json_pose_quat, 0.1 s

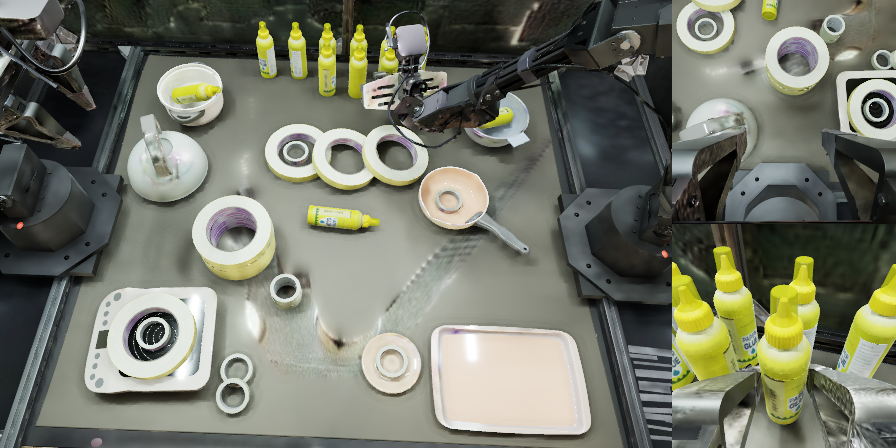R 330 -81 52, 88 23 -42, 26 -97 1, 30. L 9 322 267, -4 -52 -85, -100 -2 6, 55. Camera -368 2 730, 48 0 -88, 4 -100 2
{"right": {"position": [0.330, -0.081, 0.052], "rotation": [0.065, -0.834, -0.113, -0.536], "gripper": 0.030}, "left": {"position": [0.009, 0.322, 0.267], "rotation": [0.209, 0.693, -0.668, 0.173], "gripper": 0.055}}

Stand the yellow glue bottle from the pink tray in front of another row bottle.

{"right": {"position": [0.331, -0.081, 0.052], "gripper": 0.019}, "left": {"rotation": [0.208, 0.693, -0.668, 0.173]}}
